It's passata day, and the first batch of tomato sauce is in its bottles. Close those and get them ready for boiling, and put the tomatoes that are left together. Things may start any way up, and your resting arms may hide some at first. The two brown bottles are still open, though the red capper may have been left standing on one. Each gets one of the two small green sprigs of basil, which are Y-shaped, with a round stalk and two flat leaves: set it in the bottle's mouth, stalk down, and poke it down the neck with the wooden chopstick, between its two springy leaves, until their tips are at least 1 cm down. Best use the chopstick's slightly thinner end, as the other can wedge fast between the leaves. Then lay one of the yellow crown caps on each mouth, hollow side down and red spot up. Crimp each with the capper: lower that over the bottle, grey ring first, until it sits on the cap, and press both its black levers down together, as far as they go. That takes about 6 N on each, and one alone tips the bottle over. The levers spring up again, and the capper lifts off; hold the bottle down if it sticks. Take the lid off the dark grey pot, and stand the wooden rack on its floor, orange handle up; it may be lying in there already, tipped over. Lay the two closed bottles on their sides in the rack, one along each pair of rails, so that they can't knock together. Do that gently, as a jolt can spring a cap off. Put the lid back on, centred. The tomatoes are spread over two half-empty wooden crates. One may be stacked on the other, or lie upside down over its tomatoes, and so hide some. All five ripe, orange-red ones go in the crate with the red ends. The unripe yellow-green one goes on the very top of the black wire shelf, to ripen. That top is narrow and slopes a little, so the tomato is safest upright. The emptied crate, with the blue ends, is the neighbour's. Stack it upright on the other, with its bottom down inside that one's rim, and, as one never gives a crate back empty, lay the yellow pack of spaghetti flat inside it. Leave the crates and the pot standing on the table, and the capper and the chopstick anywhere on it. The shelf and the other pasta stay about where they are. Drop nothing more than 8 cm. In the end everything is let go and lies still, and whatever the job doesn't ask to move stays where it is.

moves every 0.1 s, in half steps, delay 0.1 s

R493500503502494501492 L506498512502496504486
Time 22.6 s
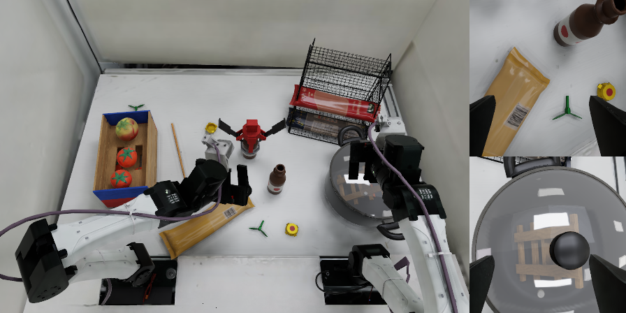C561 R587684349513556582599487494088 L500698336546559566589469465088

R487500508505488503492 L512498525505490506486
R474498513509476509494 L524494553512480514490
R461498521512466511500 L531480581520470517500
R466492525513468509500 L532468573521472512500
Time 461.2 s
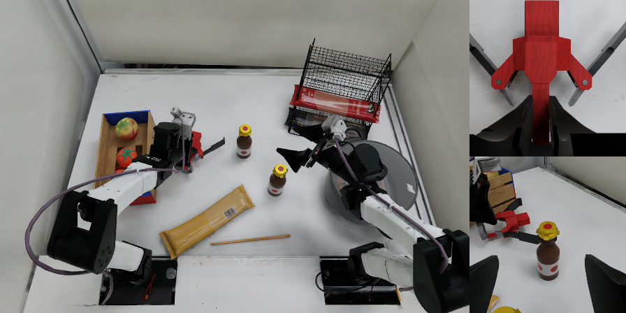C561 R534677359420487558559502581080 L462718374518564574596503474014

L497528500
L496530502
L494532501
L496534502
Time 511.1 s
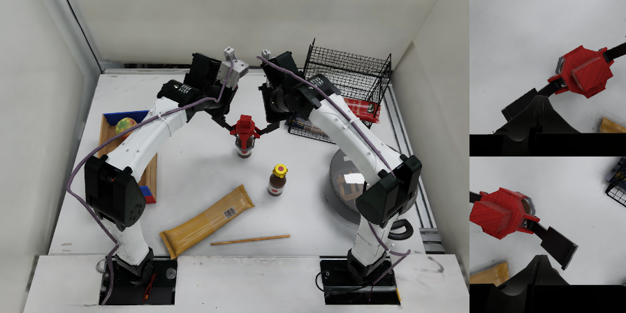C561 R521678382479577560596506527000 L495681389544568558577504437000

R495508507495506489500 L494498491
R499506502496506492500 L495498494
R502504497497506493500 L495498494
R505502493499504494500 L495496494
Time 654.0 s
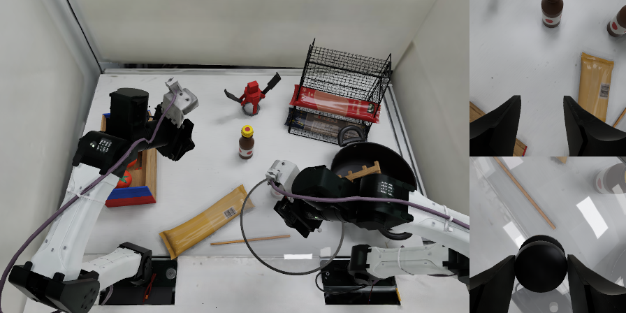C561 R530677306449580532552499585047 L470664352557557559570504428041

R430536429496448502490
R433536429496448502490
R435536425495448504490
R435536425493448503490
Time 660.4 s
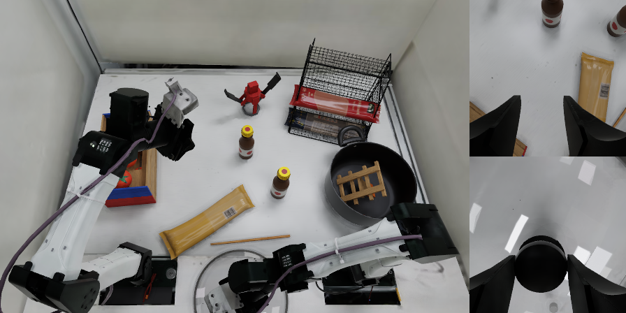C561 R504722265445579472453499588047 L470664352557557559570504428041

R516536484496492495490
R516536487496494495490
R516536487496494495490
R516534487497494493490
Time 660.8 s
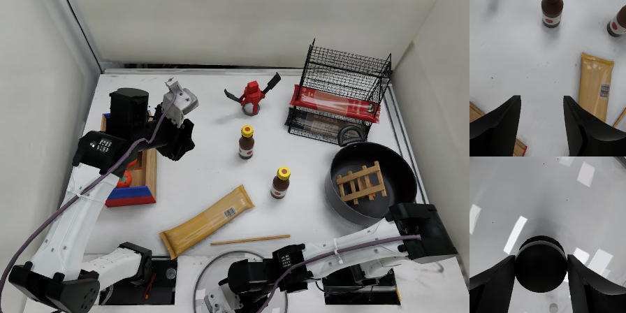C561 R504722264445579471452499588047 L470664352557557559570504428041

R518534488497494493490
R518534488497494493490
R518534488497494493490
R518534488497494493490
R518534488497494493490
R518534488497494493490
R518534488497494493490
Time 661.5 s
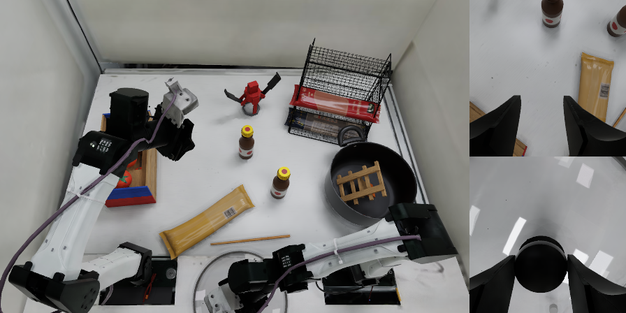C561 R504722264445578470452499588047 L470664352557557559570504428041

R517530493499494492490
R500500500500500500490
R500500500500500500490
hold
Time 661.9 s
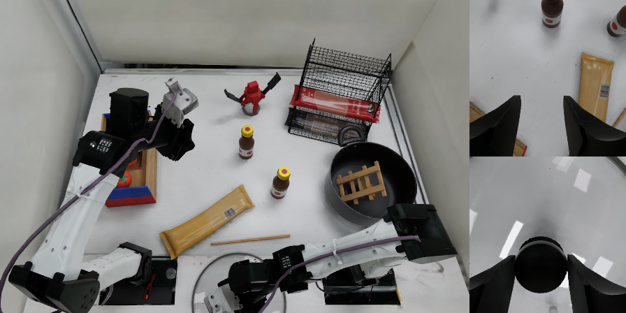C561 R503723263443576469452499588047 L470664352557557559570504428041

hold
R503502500500500500529
R503502500500500500529
R503502500500500500528
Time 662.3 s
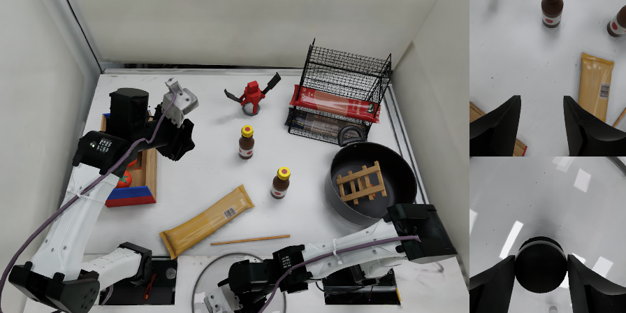C561 R502722263442576470452498588060 L470664352557557559570504428041

R508504499
R514508498500498493500
R516508499500498493500
R516508499500498493500
R517498500499498492500
R522490500499498492500
R528466505499498492500
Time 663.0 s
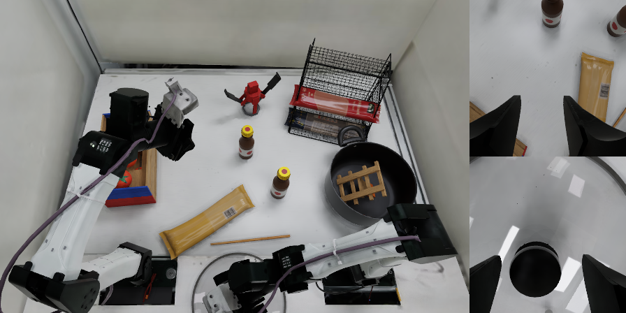C561 R501722264441575470452497588075 L470664352557557559570504428041

R536444508499498492500
R538420509499498494500
R536410508
R535428510497498493500
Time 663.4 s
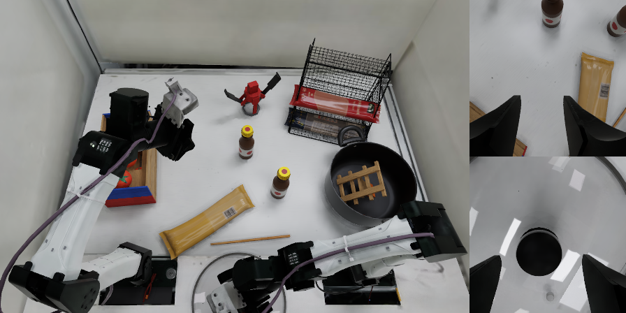C561 R504715264441575470451496587075 L470664352557557559570504428041

R538450509498500489500
R533476509498500486500
R527486504496500488500
R520488502497500490500
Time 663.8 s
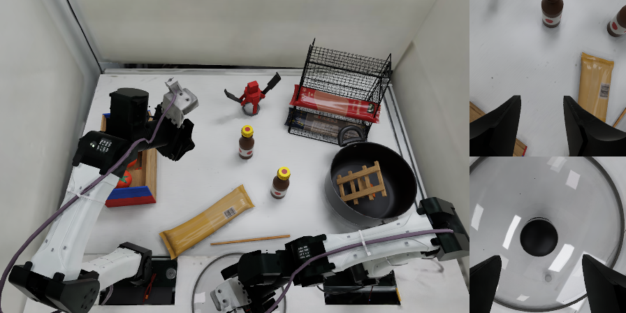C561 R506708265441575471451496587075 L470664352557557559570504428041

R514486500497500493500
R513484499496500495500
R510484500
R510484500
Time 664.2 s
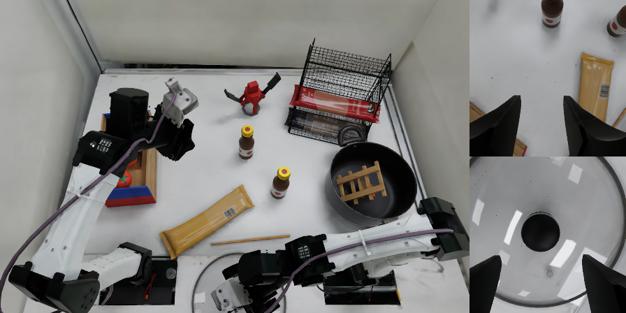C561 R507709265443577471451497587075 L470664352557557559570504428041

R510482500
R510482500
R510482500
R510482500
R508482499
R507484500
R507490500
R508498499
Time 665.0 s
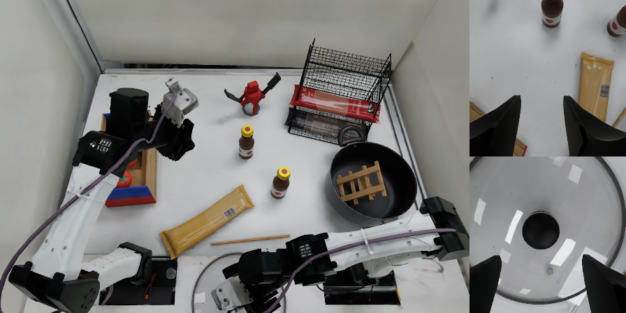C561 R508707266443577471451497587075 L470664352557557559570504428041

R507498497
R506498499
R506496499
R507496497
R506496499
R504496498
R504496498
R504496498
R504496498
R504496498
R504496498
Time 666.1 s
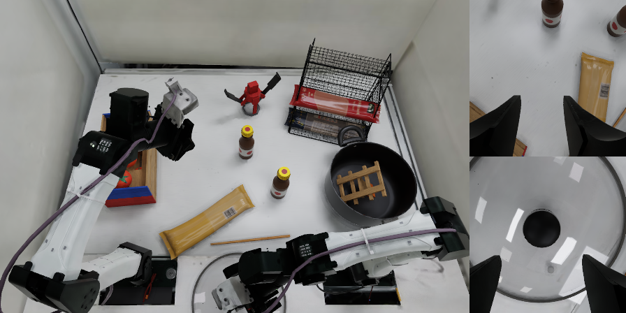C561 R508707266443577471451498587075 L470664352557557559570504428041

R503496500
hold
hold
hold
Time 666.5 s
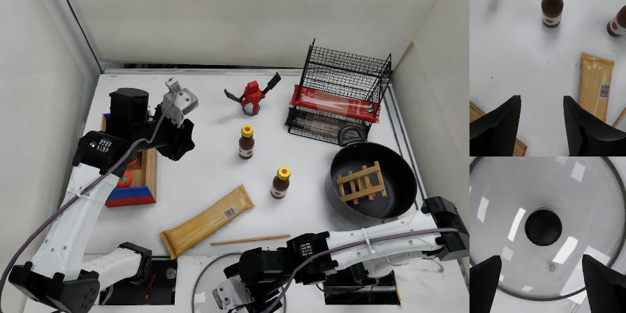C561 R509707266444577470451499587075 L470664352557557559570504428041

hold
R514498515502502497463
R528494529503506492463
R549492549506510487474
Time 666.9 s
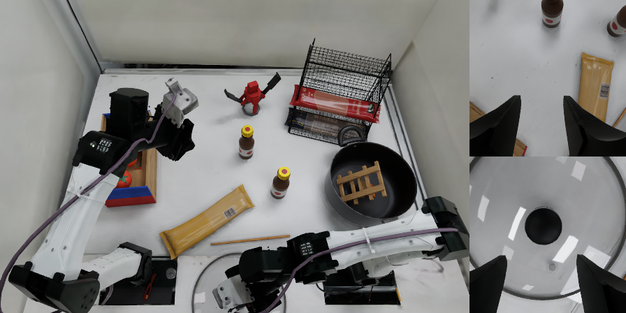C561 R509706266444577470452499588052 L470664352557557559570504428041

R564490559509510484500
R574492562512510479500
R559500544510504482500
R561502545512504479500
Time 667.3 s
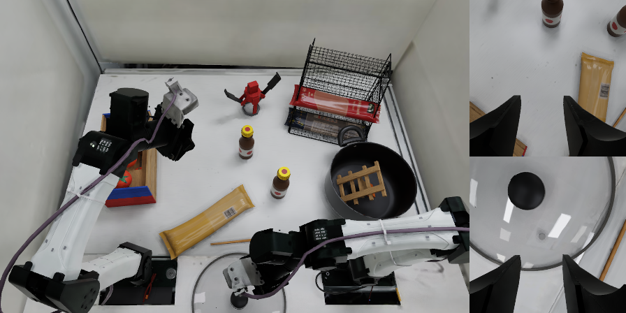C561 R516703275446580476459499591038 L470664352557557559570504428041

R567506551513506478500
R576502563514508476500
R564500552514506480500
R567500551512506479500
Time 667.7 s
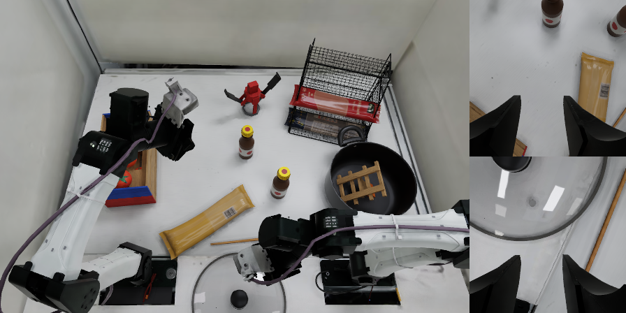C561 R524702282451585481463499593038 L470664352557557559570504428041

R570500554513506478500
R581500566514508473500
R567500551513504478500
R569500551513504478500
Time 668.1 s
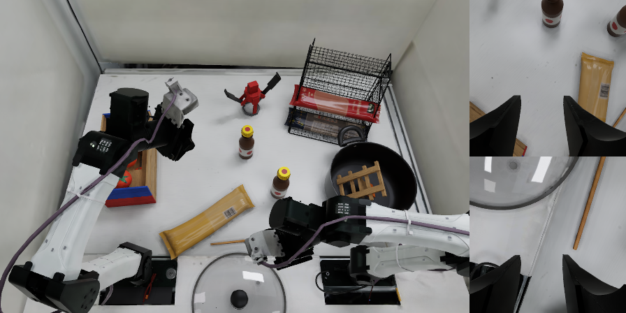C561 R532700290456589488470498595038 L470664352557557559570504428041

R574502552513504475500
R582498565514508473500
R567498551512504476500
R569498548511500474500
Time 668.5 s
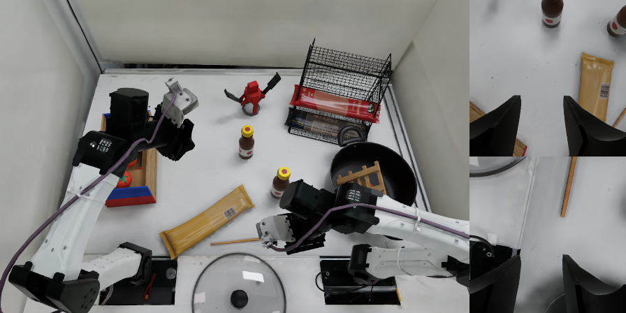C561 R540698299462592495476496597038 L470664352557557559570504428041

R573500549509500472500
R582498560511504471500
R568500545508502474500
R569500544509500472500
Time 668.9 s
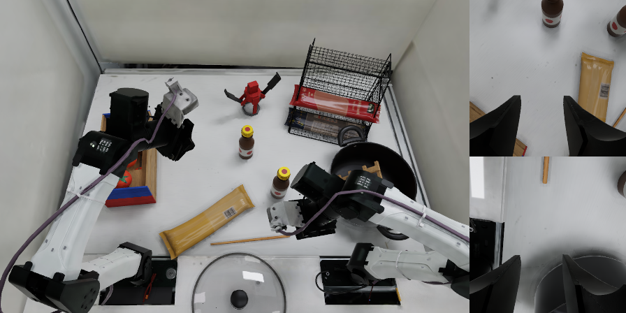C561 R549697307469595501481493598038 L470664352557557559570504428041

R573498546508500471500
R582496557509504470500
R569498548507502473500
R567500544505498472500
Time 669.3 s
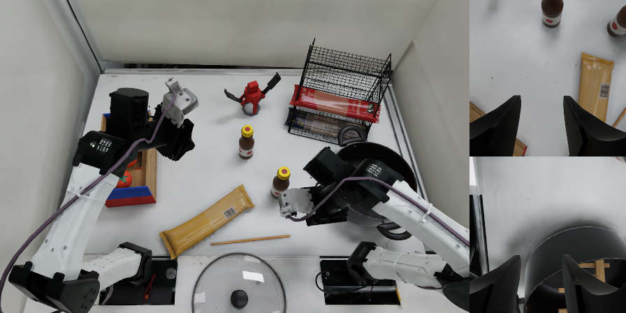C561 R558695315476597508487489598038 L470664352557557559570504428041

R570500547503500471500
R579496558505504469500
R564498545502502472500
R565502543499498473500
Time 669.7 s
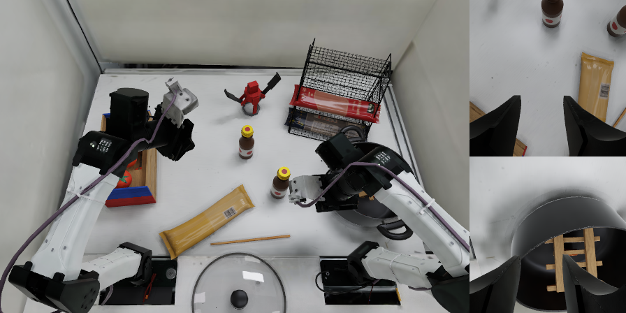C561 R566694323484598513492485599038 L470664352557557559570504428041

R568508545495498472500
R580510556493504471500
R562510541493500475500
R559516541489498478500
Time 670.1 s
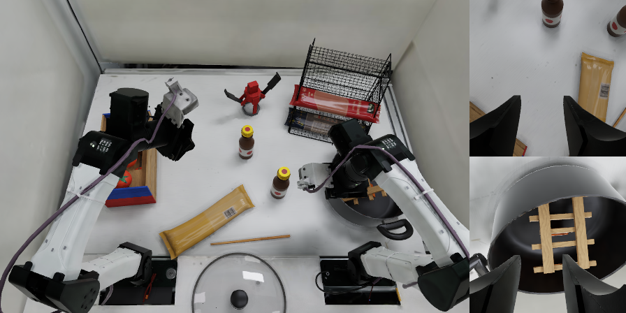C561 R575693331493599514496486599038 L470664352557557559570504428041

R560520547488496479500
R572524560484502477500
R556524546487500481500
R549522544488496482500
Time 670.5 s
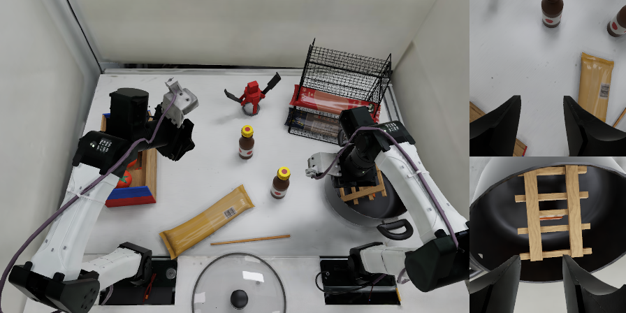C561 R584695338500600509499491600038 L470664352557557559570504428041

R549520539489496485500
R552520541487500484500
R550522537487500484500
R539520528487498484500
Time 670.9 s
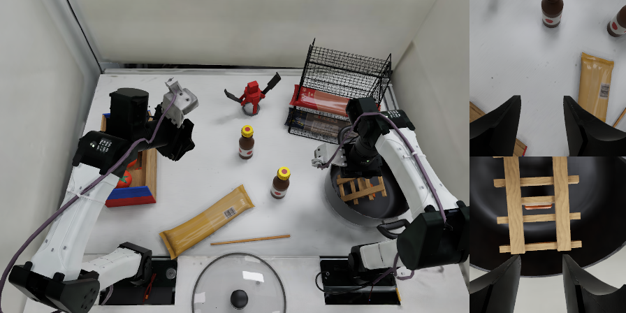C561 R590697345505600506501494600038 L470664352557557559570504428041

R529516518489496488500
R527514514491496489500
R526514511491498489500
R526514511488498489500
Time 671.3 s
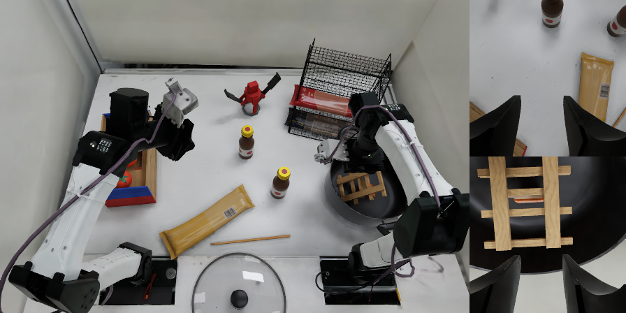C561 R593698348507600504501496600038 L470664352557557559570504428041

R524516512488498489500
R525516510488498489500
R524518507488498489500
R522514503490498490500
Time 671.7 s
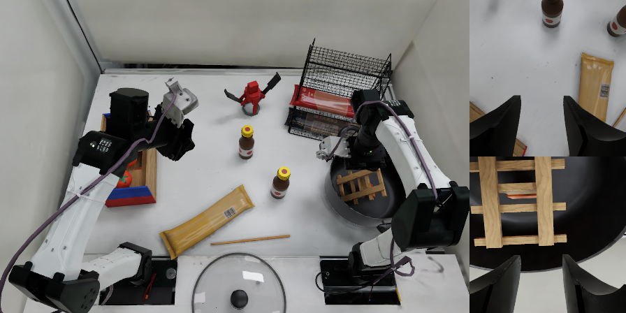C561 R595698351509600503502497600038 L470664352557557559570504428041

R516512501490498490500
R513512499491498491500
R511512498491496491500
R511514495490496493500
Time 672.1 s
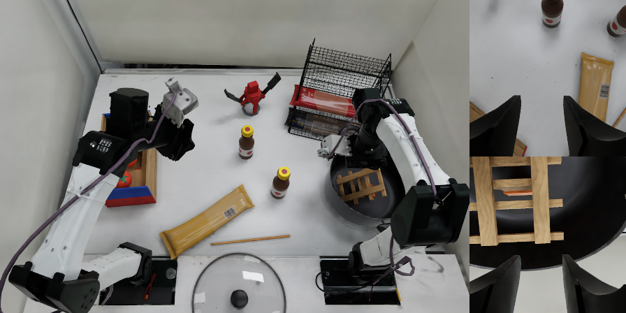C561 R596699352510599502503497600038 L470664352557557559570504428041

R511514495490496493500
R509514494490498493500
R509514494490498493500
R509514494490498493500
R509514494490498493500
R509514494490498493500
R509514494490498493500
R509512494490498493500
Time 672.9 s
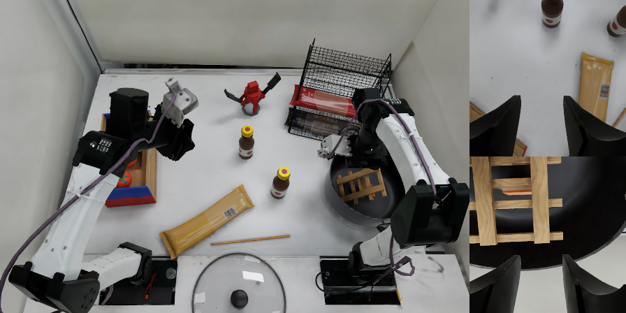C561 R597699352511599502502498600038 L470664352557557559570504428041

R506508495493498495500
R503504495
R502502497
R501502496
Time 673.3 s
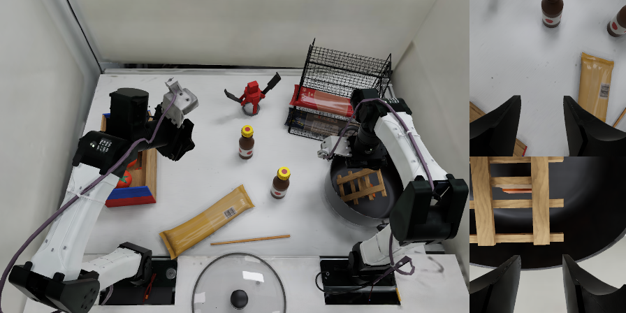C561 R597700352513599500501500600038 L470664352557557559570504428041

R501502496
R501502496
R501502496
R501502496
R501502496
R501502496
R501502496
R501504496
R501502496
R501504496
R501504496
R501504496
R501504496
R501514496
R502526497499500502500
R506538499499502504500
R507540505501502506500
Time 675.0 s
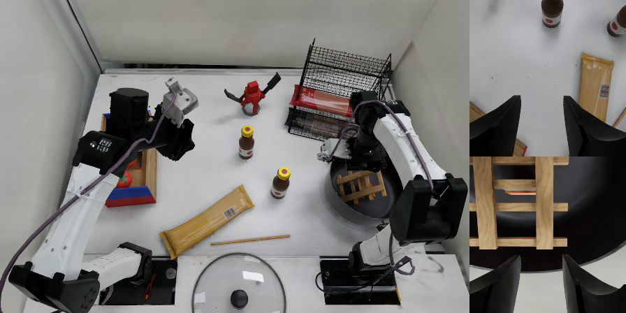C561 R598702351513599498501502600038 L470664352557557559570504428041

R506536509503502507500
R502534511505500506500
R498530510503500507500
R496530509503500507500
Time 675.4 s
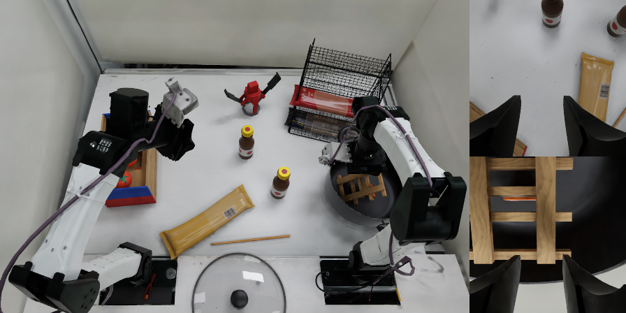C561 R600707351513599498502502600038 L470664352557557559570504428041

R496520509503500507500
R495522507503500507500
R495522504501500506500
R495520504
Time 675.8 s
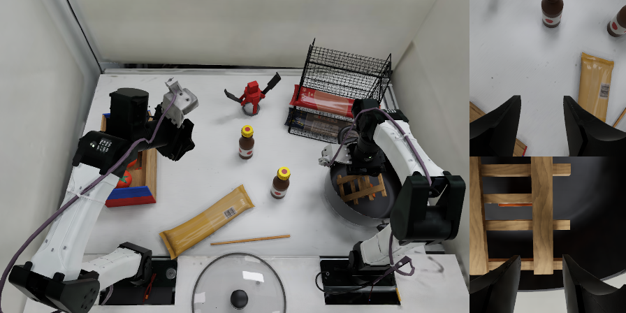C561 R600710351512599499502501600038 L470664352557557559570504428041

R495520504
R494518505
R495518504
R495514504
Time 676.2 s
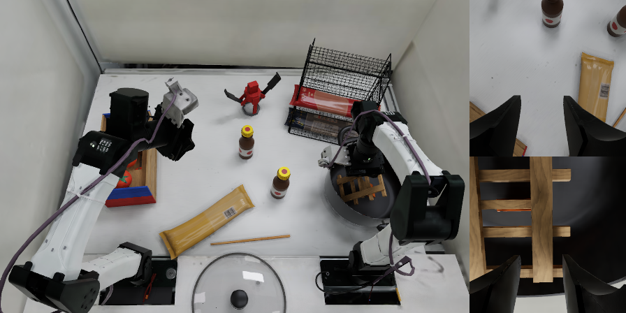C561 R600711351512599500501500600038 L470664352557557559570504428041

R496510502
R494510501
R494510501
R493510500
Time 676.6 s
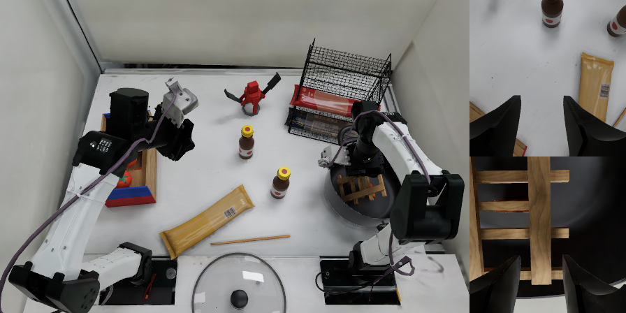C561 R600712352512599500501500600038 L470664352557557559570504428041

R493510500498502506500
R493510500498502506500
R493510500
R494508501
R494508501
R496508499
R494506501
R496504499
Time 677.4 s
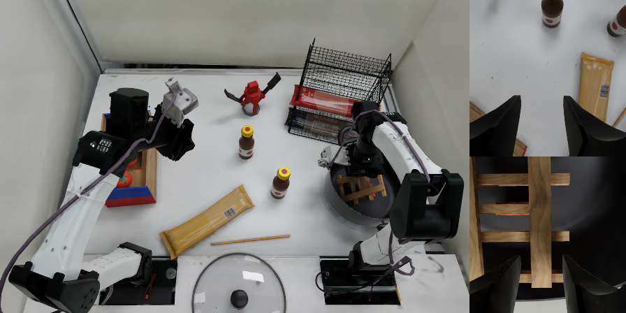C561 R600712352511599499502500600038 L470664352557557559570504428041

R496504499
R496504499
R496504499
R496504499
R497504500
R497504500
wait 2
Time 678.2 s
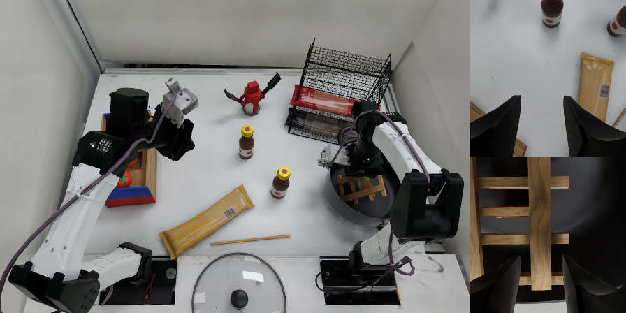C561 R600713352510600499502501600038 L470664352557557559570504428041

hold
hold
R500500500500500500462
R500500500500500500462
R500500500500500500476
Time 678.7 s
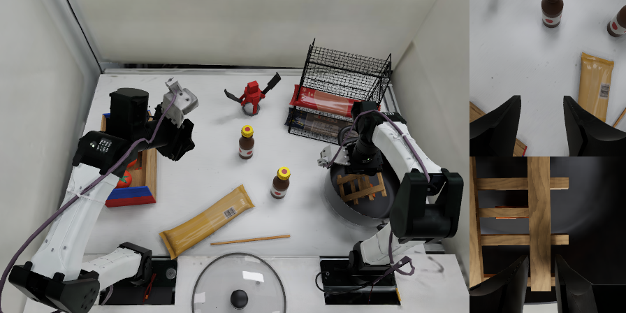C561 R600713352510600499502501600021 L470664352557557559570504428041

R501500498500500500483
R501500498500500500483
R501500498500500500483
R500498500
R500494500
R501484498
R501476498
R501456498
R501436498
R502418501
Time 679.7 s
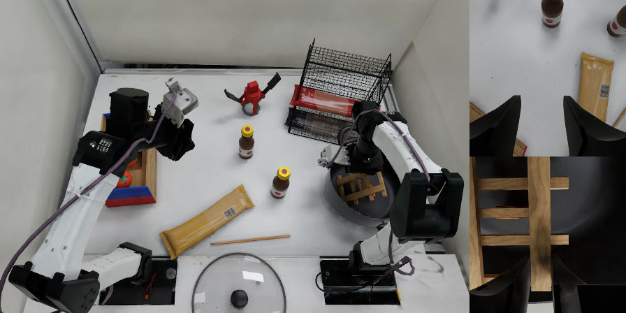C561 R600711352509600499502501600018 L470664352557557559570504428041

R501410498
R501410491
R500410486
R501426484
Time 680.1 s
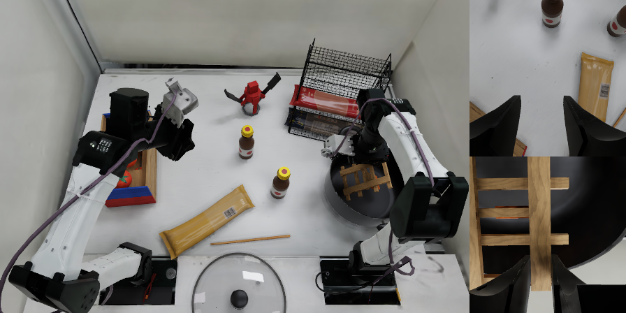C561 R600701354509600501502499600018 L470664352557557559570504428040

R500440483
R500462483
R500472486
R501480491
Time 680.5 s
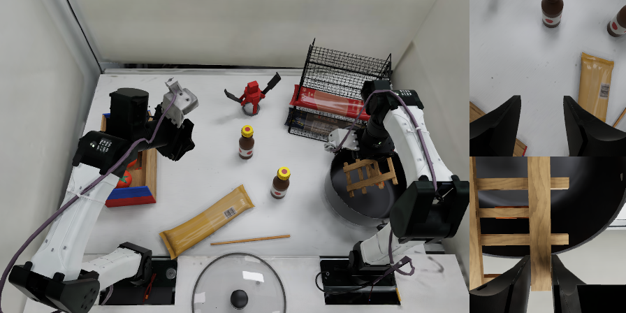C561 R600694353509600500502500600018 L470664352557557559570504428040

R502482494
R501482498
R501482498
R501482498
R501482498
R501482498
R501482498
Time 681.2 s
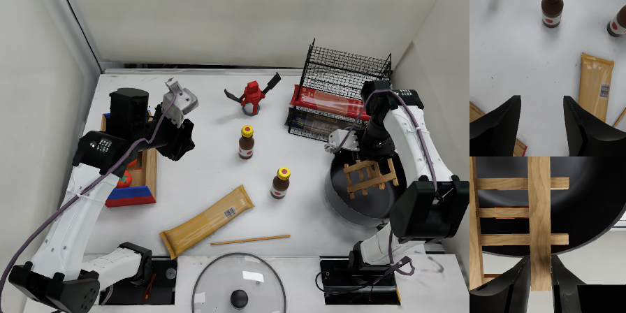C561 R600694352509600499502501600018 L470664352557557559570504428040

R501484498
R501488498
R501494498
hold
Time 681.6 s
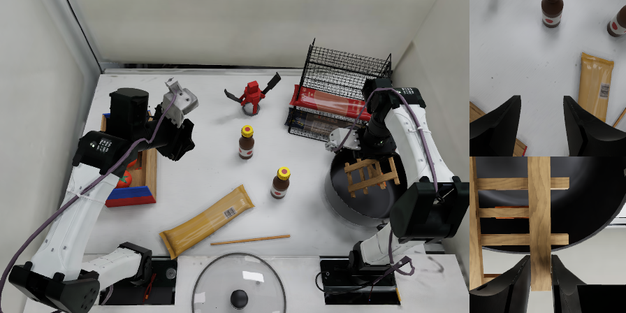C561 R600692352509600499502501600018 L470664352557557559570504428040

hold
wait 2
R500486503504498498490 L491502481503500492500
R499476502507498497490 L482504466506498487500
R499458502512498496490 L472504439509500480500
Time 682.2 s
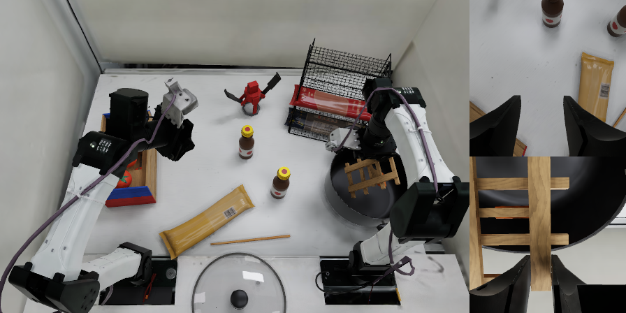C561 R600691352509600499502501600018 L470665352557556560570504429040

R497448500515498496490 L472496422516502474500
R498438499519498494490 L476492415516504470500
R501422496525500493490 L490498417520510465500
R502412494527500492490 L501504422520516461500
